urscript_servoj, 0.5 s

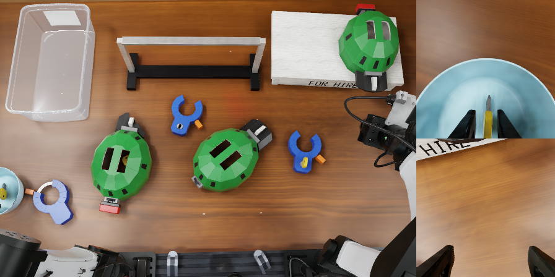R joints -29 81 44 -21 -10 -8, 315 -384 87, 53 -9 -84, -28 -96 -8, 59. L joints 73 97 54 -30 29 51, 185 543 60, 55 8 -83, 26 -96 8, 18. Camera 30 32 894, 31 -1 -95, -2 -100 0
servoj([-0.5123, 1.4222, 0.7748, -0.3589, -0.1692, -0.1480]) # right
rq_move(95) # right
servoj([1.2736, 1.6996, 0.9467, -0.5318, 0.5027, 0.8981]) # left
rq_move(205) # left

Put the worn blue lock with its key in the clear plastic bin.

servoj([-0.5859, 1.5228, 0.9118, -0.3772, -0.2833, -0.2572]) # right
rq_move(94) # right
servoj([1.1456, 1.3890, 0.8254, -0.6819, 0.5280, 0.8356]) # left
rq_move(201) # left
